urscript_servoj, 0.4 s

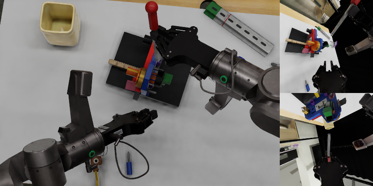R joints 70 59 -100 -112 -99 -3 -1, 436 -12 285, 48 80 -34, -79 57 23, 10. L joints 5 45 49 -125 -84 10 24, 296 -11 160, 51 -70 -49, -18 -65 74, 18. Camera 149 -7 1087, 20 2 -98, 10 -99 0
servoj([1.2257, 1.0251, -1.7369, -1.9523, -1.7319, -0.0443, -0.0094]) # right
rq_move(220) # right
servoj([0.0877, 0.7854, 0.8582, -2.1820, -1.4590, 0.1817, 0.4110]) # left
rq_move(190) # left

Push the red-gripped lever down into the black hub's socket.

servoj([1.1302, 1.0771, -1.7672, -1.7852, -1.8489, 0.2868, -0.4077]) # right
rq_move(255) # right
servoj([0.0878, 0.7849, 0.8582, -2.1838, -1.4575, 0.1806, 0.4128]) # left
rq_move(185) # left
